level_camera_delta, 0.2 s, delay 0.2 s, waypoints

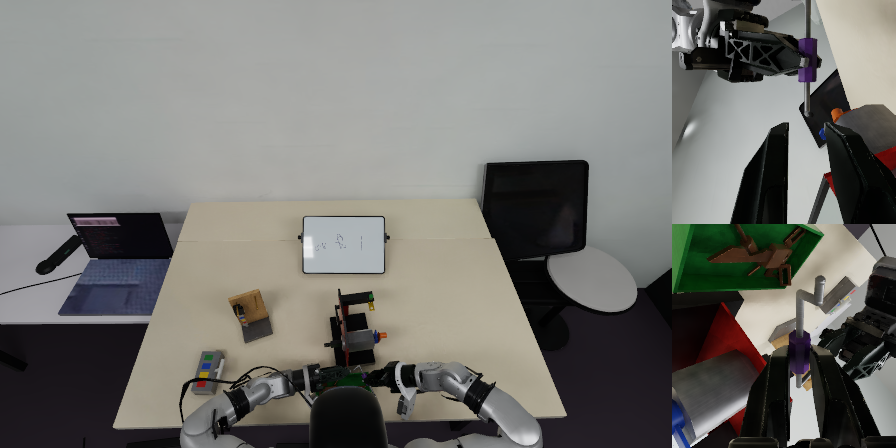R 64 879 267, -80 58 12, -52 -58 -63, 11. L 8 865 281, 98 7 20, -15 89 42, 20. Camera 1009, -1 75 67, 100 2 0

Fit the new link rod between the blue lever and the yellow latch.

R500500501501500500489 L510500505499499499499
